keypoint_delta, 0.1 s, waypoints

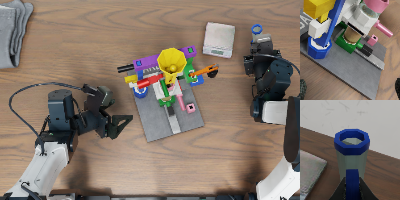R 334 793 459, 4 19 98, 93 -37 3, 12. L -87 806 248, 77 46 44, 63 -41 -66, 90. Camera 925, 0 95 33, 100 0 0

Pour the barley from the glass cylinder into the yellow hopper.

R522509520516492501496507498 L500499500504499495499502502
